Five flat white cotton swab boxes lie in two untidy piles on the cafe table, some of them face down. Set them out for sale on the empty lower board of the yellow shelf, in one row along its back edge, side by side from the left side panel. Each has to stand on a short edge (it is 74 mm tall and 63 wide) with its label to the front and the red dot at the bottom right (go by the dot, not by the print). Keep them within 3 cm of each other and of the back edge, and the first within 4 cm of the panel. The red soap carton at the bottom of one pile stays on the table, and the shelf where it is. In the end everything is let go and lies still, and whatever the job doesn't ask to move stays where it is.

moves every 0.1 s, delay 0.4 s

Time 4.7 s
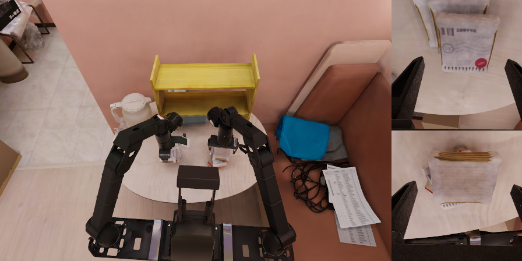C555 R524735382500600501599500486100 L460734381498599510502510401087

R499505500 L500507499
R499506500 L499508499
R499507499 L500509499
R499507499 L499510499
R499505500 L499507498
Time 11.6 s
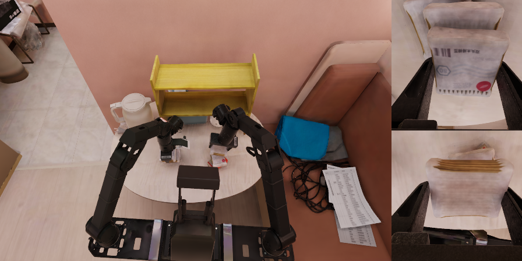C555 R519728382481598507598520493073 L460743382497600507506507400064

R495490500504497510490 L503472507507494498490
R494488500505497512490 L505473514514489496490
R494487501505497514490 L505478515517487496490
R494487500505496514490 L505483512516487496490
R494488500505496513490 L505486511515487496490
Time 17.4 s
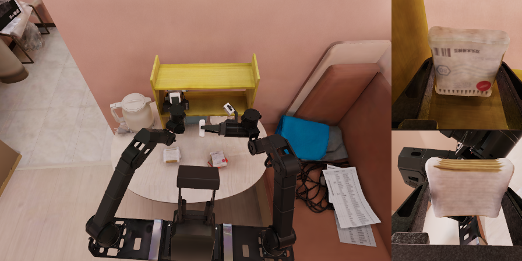C555 R499692384400500505503587550073 L469702443487501599599499513064

L497502510
L498501506
L498504505
L498506504
L498508505
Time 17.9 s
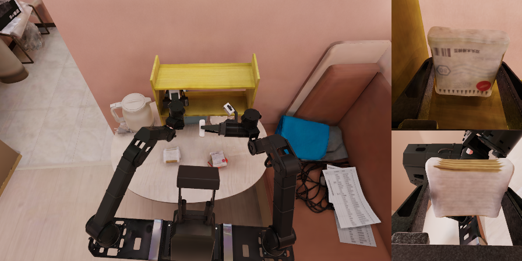C555 R499692384400500505503587550073 L469702448487501599599499513064

L498506504
L498503502
L498502501
L498502501
L498502501
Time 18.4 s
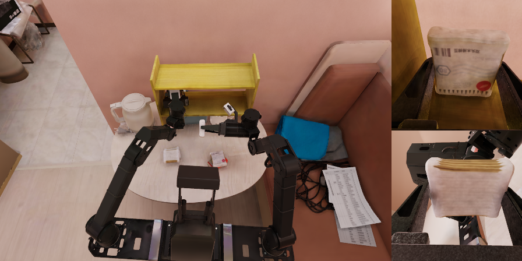C555 R499692384400500505503587550073 L469704450487501599599499513064

L498502501
L498502501
hold
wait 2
L500501500500500500514
L500501500500500500509
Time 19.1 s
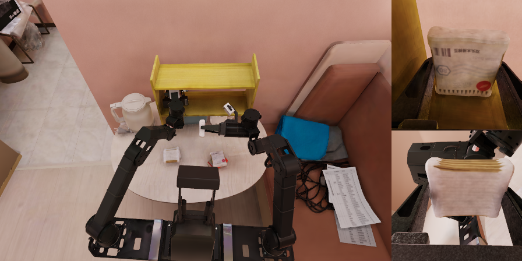C555 R499692384400500505503587550073 L468704450487501599599499513064

L500500500500500500508
hold
hold
hold
L501500496
L501499493
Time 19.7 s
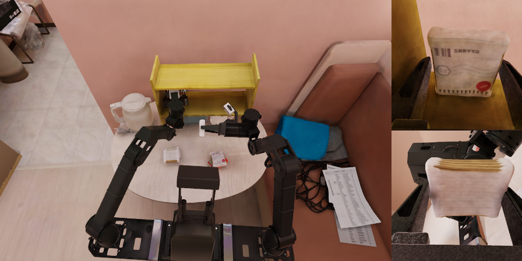C555 R499692384400500505503587550073 L468704451487501599599498513072

L502498488
L503494484
L507493475
L508495469
L508497466
L507497466
R494500500 L507497464498500500500
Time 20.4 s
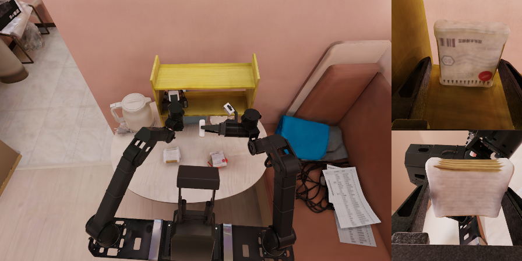C555 R499692384400500505503587550073 L468704446486501599599499514072

R489500501 L508496462496500499500
R485501501 L509494460495501499500
R490500501 L506495472496501500500
R489500501 L506496475494507501500
R487500502 L507497474491513501500
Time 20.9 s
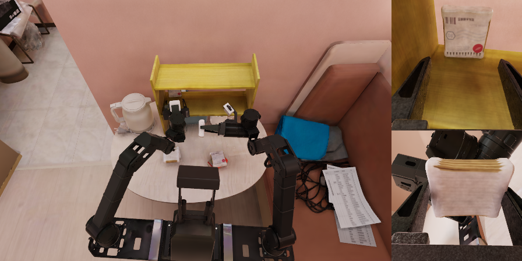C555 R498692384400500506503587550073 L470703431486503599599498514072

R490500501 L506495474490518501500
R496501500 L506491479492519500500
L503494483493519501500
L500496486494519501500
L500496487495519502500
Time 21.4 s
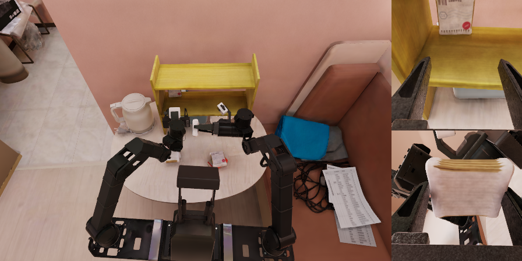C555 R492692385400500505503587549073 L474702417499515599600500501072

L500495488496519501500
L500495488497519500500
L500496488498519500500
L500496488499519500500
L501495488499519500500
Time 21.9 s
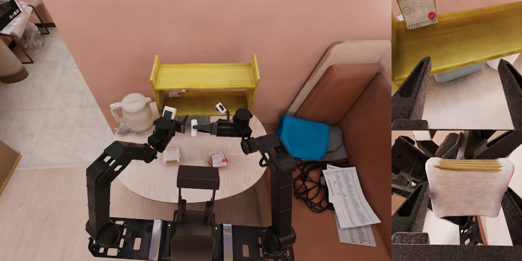C555 R492692385400500505503587549073 L477700409534525591594499465072

L501495488500519499500
L501495489501519498500
L500496489501519498500
L501495489502519497500
L502495490503519496500
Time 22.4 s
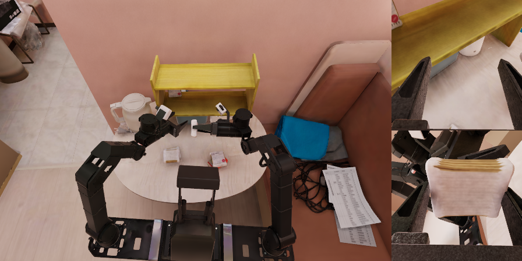C555 R492692385400500505503587549073 L479698403564528571575496434072

L502496491503519496500
L502497491503518496500
L502494491504518495500
L503494491505518493500
L503495493505517493500
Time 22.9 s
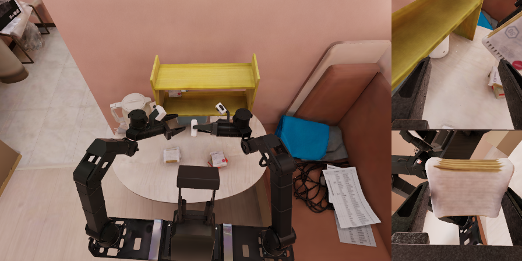C555 R492692385400500505503587549073 L480696396587522544546494412072

L502498496503510496500
L501498498503508496500
L502496495503510495500
L502497495504511495500
L501499497503507497500
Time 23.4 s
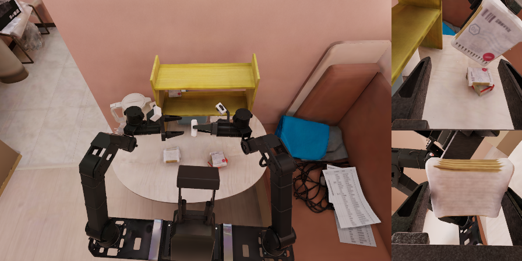C555 R492692385400500505503587549073 L482695390598512516517495401072

L501497497503506496500
L502496495503508495500
L502499497503506497500
hold
hold
